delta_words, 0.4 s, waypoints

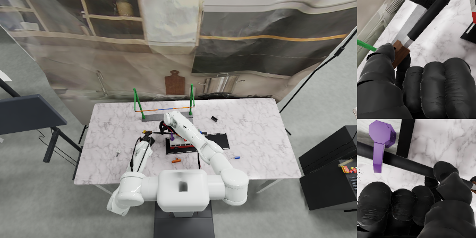R -155 1244 651, -55 64 -54, -9 -68 -72, 10, tips 9 -152 192, -4 -157 182, -12 -132 120, 20 -127 119, 24 -145 107. L -244 1247 656, 5 -4 100, 0 100 4, 13, tips -6 147 204, -3 161 189, -15 134 118, 3 130 110, 11 131 104. Camera 1382, -2 85 52, 100 2 0

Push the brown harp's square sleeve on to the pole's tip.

R left 1 up 1 tipnear 1 close 10t500500500i500500500r500500500 L right 4 up 1 tipaway 0 close 13t500500500i500500500r500500500
